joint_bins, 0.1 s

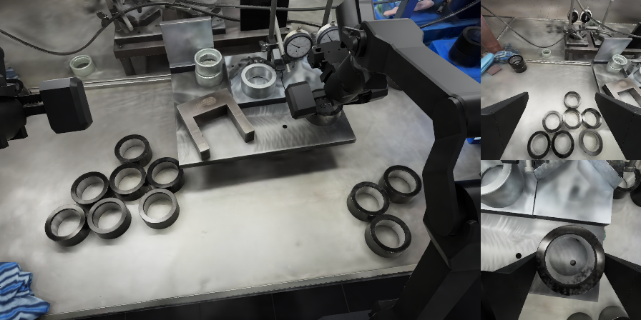R joints -2 108 89 -49 -5 -11, 442 -231 122, 38 7 -92, 17 -99 -1, 71. L joints 1 69 74 -44 0 -1, 351 238 289, 78 3 -62, 4 -100 1, 86. Camera 10 -11 628, 54 -6 -84, -12 -99 -1

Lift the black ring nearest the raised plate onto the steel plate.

128 128 127 129 128 128 175 128 128 128 128 128 128 255
